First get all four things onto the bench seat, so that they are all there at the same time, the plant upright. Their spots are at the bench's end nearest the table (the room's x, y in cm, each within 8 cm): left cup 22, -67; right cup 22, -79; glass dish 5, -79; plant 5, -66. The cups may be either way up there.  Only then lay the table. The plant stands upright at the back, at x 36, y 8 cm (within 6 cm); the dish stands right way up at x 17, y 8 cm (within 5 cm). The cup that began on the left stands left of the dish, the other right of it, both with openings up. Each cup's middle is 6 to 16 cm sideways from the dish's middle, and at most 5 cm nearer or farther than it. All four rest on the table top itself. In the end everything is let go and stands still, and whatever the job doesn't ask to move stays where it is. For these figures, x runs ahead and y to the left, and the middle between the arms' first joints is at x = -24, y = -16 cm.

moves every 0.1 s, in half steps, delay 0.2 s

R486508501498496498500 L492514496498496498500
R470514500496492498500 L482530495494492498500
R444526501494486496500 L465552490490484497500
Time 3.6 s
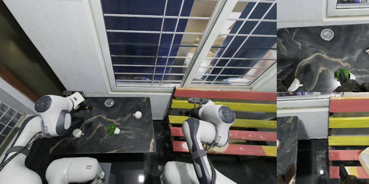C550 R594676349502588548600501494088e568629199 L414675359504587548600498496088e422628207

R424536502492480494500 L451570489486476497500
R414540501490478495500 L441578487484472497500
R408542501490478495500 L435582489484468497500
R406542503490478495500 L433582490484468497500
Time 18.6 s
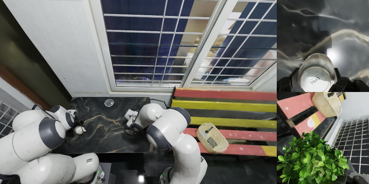C550 R554757338576556467537421451067e541620302 L378752350508600503574492567070e415601278

R529490510523522487490 L576470526511510481490
R537494510525524485490 L586470533511512477490
R525496513519518489490 L570472526509510483490
R527504513521520489490 L572472530509510481490
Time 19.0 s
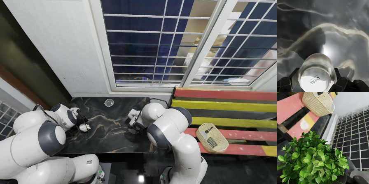C550 R561757337576553463526423442067e542620303 L389749354518598507576482563070e416601275

R529512514523522487490 L576470532511510479490
R537518512525524485490 L586470535513512475490
R527516515519520487490 L566474527511510481490
R529520514519520487490 L568474526511510481490
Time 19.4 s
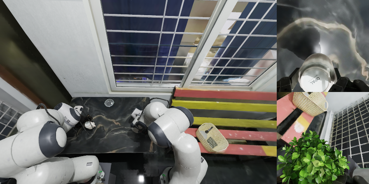C550 R567758336575552459515426434067e543620304 L400747359527596510577472558070e417601276

R529524516521522485490 L574476528511510479490
R535528514523526485490 L584474532511510475490
R525524515519520487490 L565480525509508481490
R529526514519520487490 L566482527509510481490
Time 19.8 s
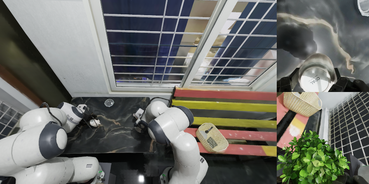C550 R574760335573551455504431428067e544622307 L411745364537592514576462552070e417601276

R531526514521522485490 L572484528509510479490
R535530514523526483490 L582484532511512475490
R525524517519520487490 L563490525507510482490
R529526516519522487490 L563494525507512480490
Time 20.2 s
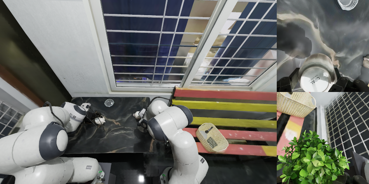C550 R580764334571550451492436423067e544624310 L423742368547587517574451546070e418601277

R531528516521522485490 L570492526507512478490
R537532516523526483490 L582490532509512475490
R527526519519520485490 L561494525507510482490
R531528518519520485490 L567494524507510482490
